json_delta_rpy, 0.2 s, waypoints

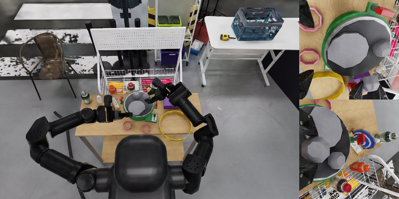R 585 -28 260, 22 69 -68, 95 -32 -1, 52. L 450 92 231, 34 -58 -74, -14 -81 57, 83. Camera -147 -31 1361, 54 -1 -84, -2 -100 1

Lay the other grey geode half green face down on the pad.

{"right": {"position": {"x": 12.3, "y": 0.6, "z": -6.9}, "rotation": {"roll": -8.6, "pitch": 2.6, "yaw": -0.7}, "grip": 0.43}, "left": {"position": {"x": -11.8, "y": 6.0, "z": -20.3}, "rotation": {"roll": 9.5, "pitch": -1.2, "yaw": -0.1}}}
